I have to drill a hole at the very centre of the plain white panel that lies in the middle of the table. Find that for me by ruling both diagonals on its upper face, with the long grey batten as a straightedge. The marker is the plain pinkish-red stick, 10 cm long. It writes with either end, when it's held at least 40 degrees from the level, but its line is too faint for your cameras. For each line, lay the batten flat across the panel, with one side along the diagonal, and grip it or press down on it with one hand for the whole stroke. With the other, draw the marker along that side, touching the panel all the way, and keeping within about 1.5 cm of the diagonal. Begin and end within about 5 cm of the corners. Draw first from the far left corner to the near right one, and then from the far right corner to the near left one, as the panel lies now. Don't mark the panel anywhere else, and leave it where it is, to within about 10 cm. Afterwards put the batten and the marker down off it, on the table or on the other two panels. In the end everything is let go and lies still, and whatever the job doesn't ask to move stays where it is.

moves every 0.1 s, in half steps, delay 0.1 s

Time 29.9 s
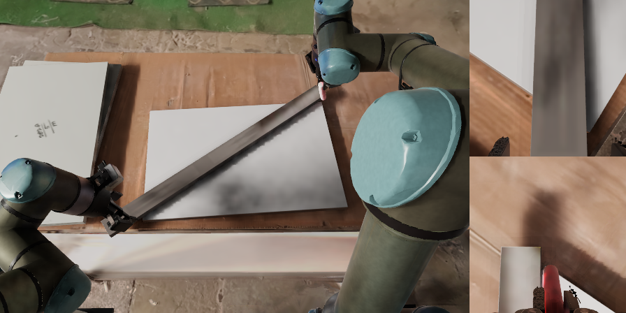C560 R566683416519597515561500421016 L432699326527594520560500420074

L460500471507500495500
L485500489
L491498495
hold
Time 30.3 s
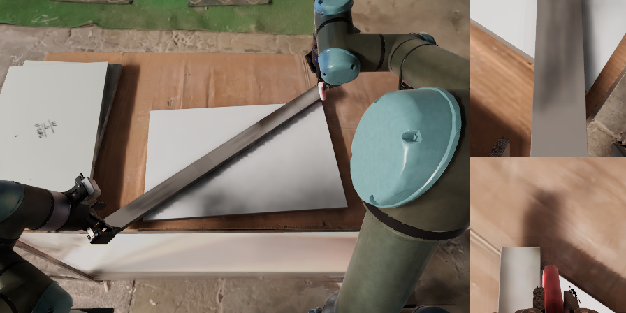C560 R566683416519597515561500421016 L425699321530593523560500420074

hold
hold
hold
L503516501496500501500
L502532499493500505500
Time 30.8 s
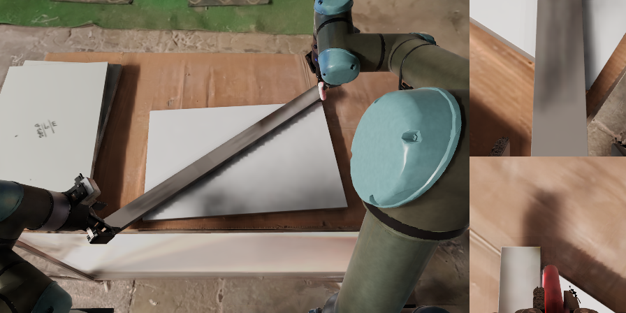C560 R566683416519597515561500421016 L425699321530593523560500420074

L499548498493500509500
L499548498493500509500
L499532498496500506500
L499514498
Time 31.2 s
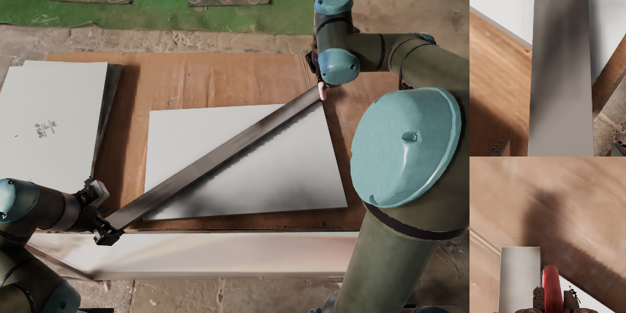C560 R566683416519597515561500421016 L425706321525595519560500420074

hold
hold
L498500501500500500460
L498500501500500500460
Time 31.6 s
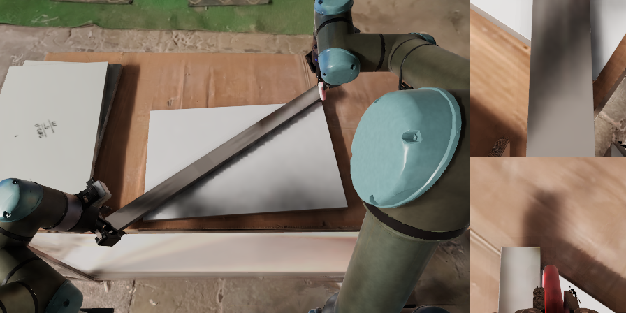C560 R566683416519597515561500421016 L425707321525595519560500420073

R500512500 L500500500500500500460
R500524500 L502500499500500500460
R496538495498502501490 L502498499500500500460
R492546490 L498498501500502500460
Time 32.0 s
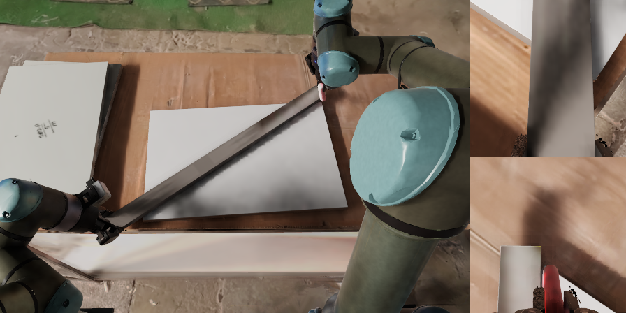C560 R566685416519597515561500420016 L425707321525595519560500420049

R481538484 L498498501500500500460
R474528483
R474516483
R481514486
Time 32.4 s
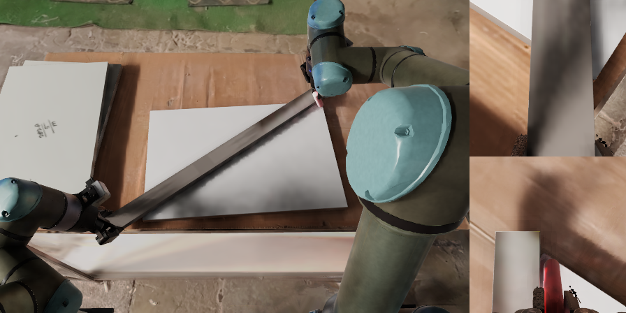C560 R563691413519597514560500420016 L425707321525595519560500420049

R487510490
R491506495
R495504498
hold
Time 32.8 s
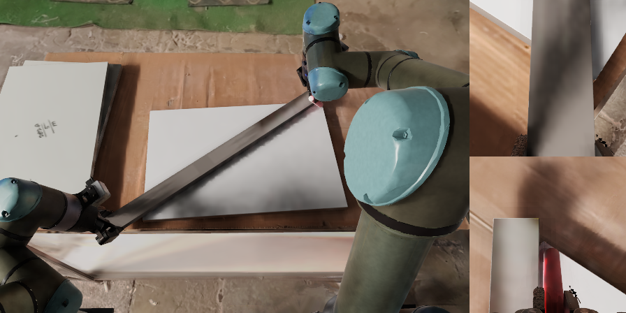C560 R561692412519597514560500420016 L425707321525595519560500420049

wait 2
R496502495498500505490
R493500494495500509490
R484500487493500509490
R478496487494500507490
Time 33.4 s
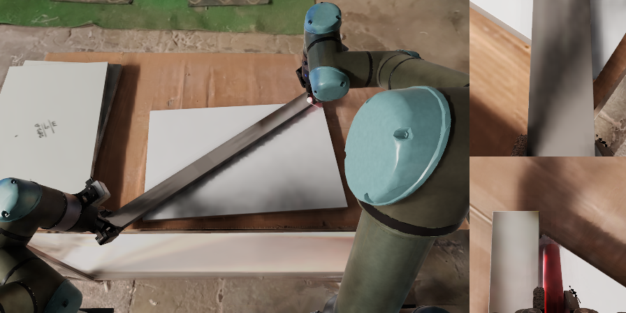C560 R560693411516598512560500420016 L425706321525595519560500420049

R464496480496500506490
R454496478496500506490
R447496470496500506490
R445498464494500507490
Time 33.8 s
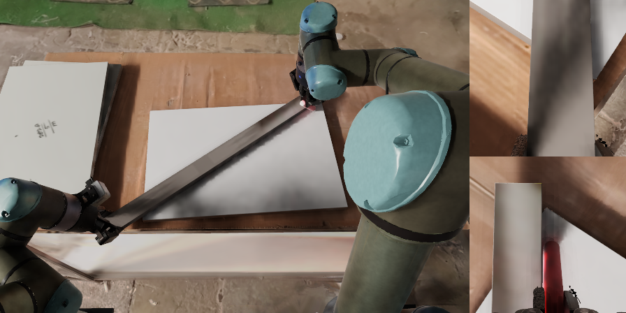C560 R554693407512599508560500420016 L425707321525595519560500420049

R442496459495500509490
R444496458495500509490
R444496458495500509490
R444498458494500507490
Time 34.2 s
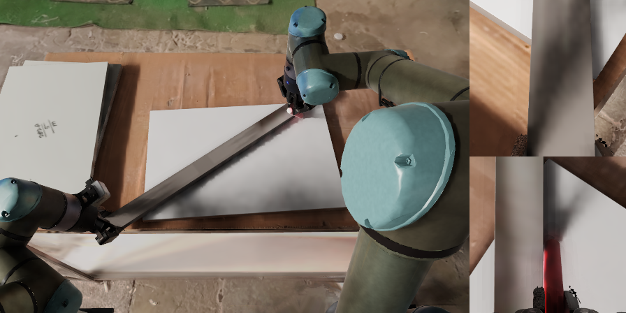C560 R543693400507600505560500420016 L425707321525595519560500420049

R444498458495500509490
R446498457495500509490
R446496457495500509490
R444496458494500507490
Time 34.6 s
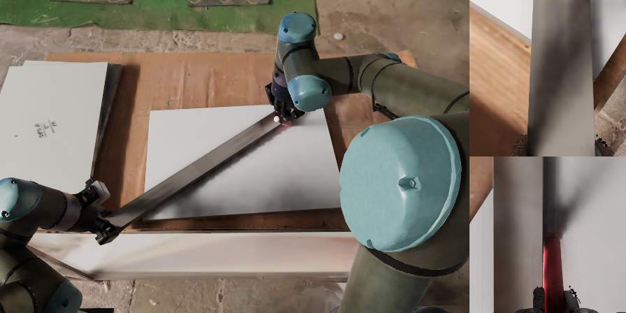C560 R534693392502600501560500420016 L425707321525595519560500420049

R444496458494500507490
R444498458494500507490
R443498456495500509490
R443498456495500509490
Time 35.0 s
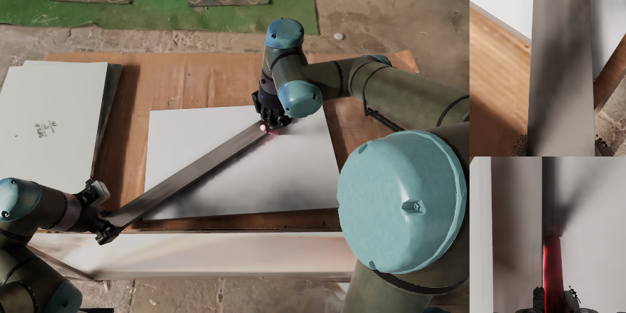C560 R523693385497600498560500420016 L425707321525595519560500420049

R443498456495500509490
R444498458494500507490
R444498458494500507490
R444496458494500507490
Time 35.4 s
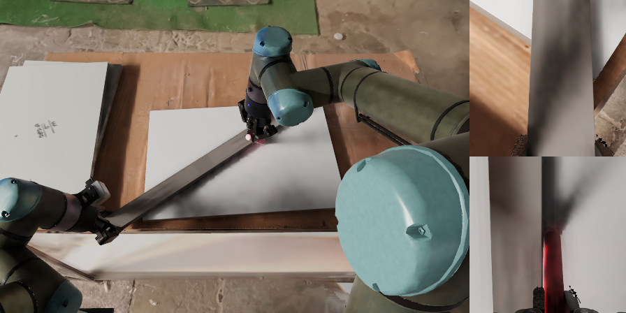C560 R513693377492600494560500420016 L425707321525595519560500420049

R443496456494500507490
R443498456496500506490
R446498457496500506490
R444498458497500508490
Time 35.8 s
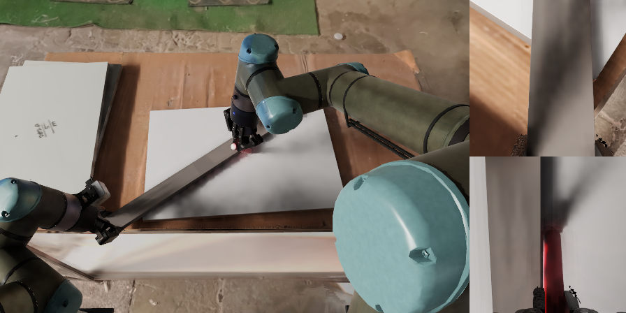C560 R503693369489599491560499420016 L425707321525595519560500420049

R444496458495500509490
R442498459495500509490
R444500458494500507490
R444502458496500506490
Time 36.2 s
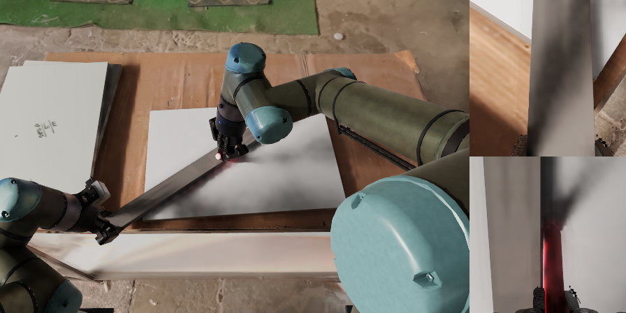C560 R493692361484598488560500420016 L425707321525595519560500420049

R443504456496500506490
R443502456496500506490
R443502456494500507490
R444500458494500507490
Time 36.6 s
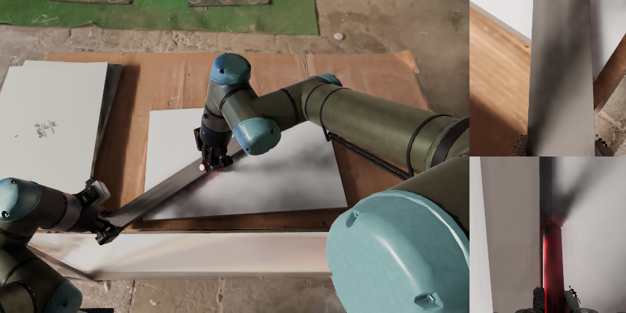C560 R483693354480597485560500420016 L425707321525595519560500420049

R442500459494500507490
R442500459496500506490
R441498461496500506490
R443498460497500508490
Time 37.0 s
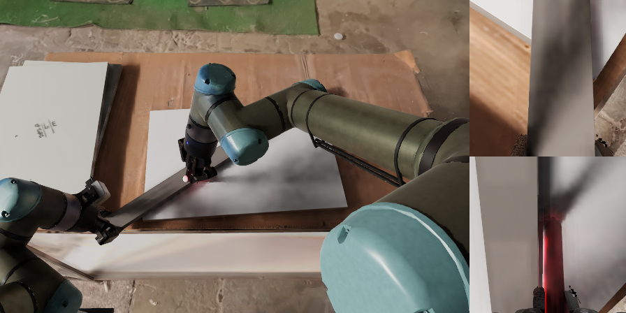C560 R473693346476595482560499420016 L425707321525595519560500420049

R442498459496500506490
R442498459496500506490
R444500458496500506490
R443498460497500508490
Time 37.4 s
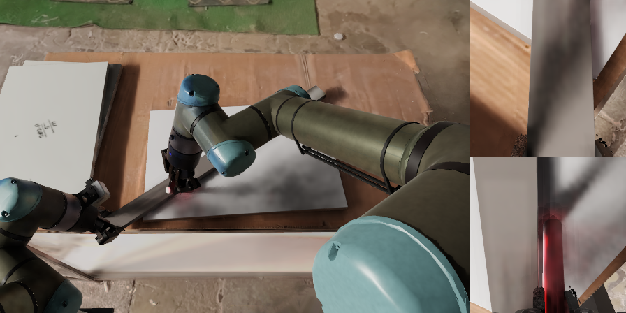C560 R462693338473594479560500420016 L425707321525595519560500420049

R442498459496500506490
R442500457494500507490
R442498459496500506490
R442498459496500506490
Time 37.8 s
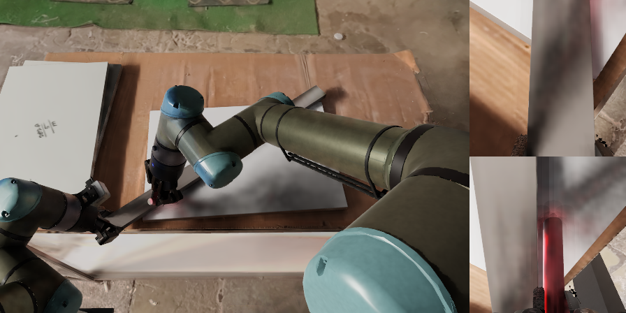C560 R452693330469592476560500420016 L425707321525595519560500420049

R446498462496500506490
R449498465496500506490
R458498472498500505490
R464498476497500503490
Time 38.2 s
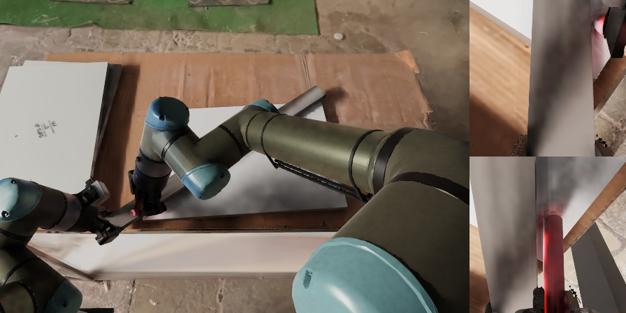C560 R443693323466590474560500420016 L425707321525595519560500420049

R477498486
R484498492499500503490
R492498497
R494498500
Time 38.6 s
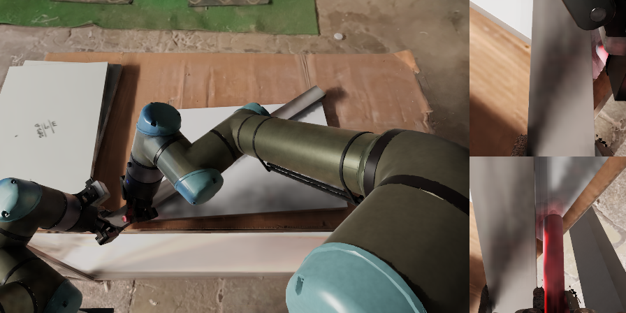C560 R439693320464589473560500420016 L425707321525595519560500420049

hold
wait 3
R504486505
R509476507
R528450517
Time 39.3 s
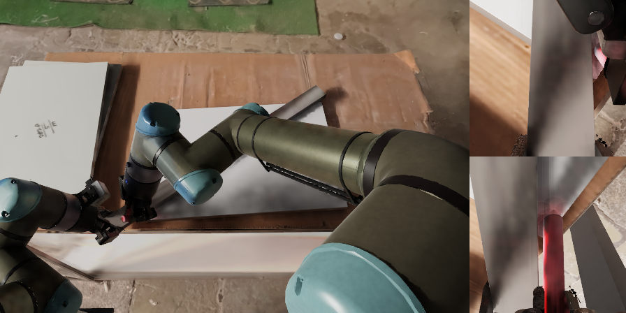C560 R439692320464589473560500420016 L425707321525595519560500420049

R543432526502498499490
R583430533508496493490 L502500499500500500526
R612442537512494487490 L502500499500500500526
R641468534514492481490 L500500500500500500526
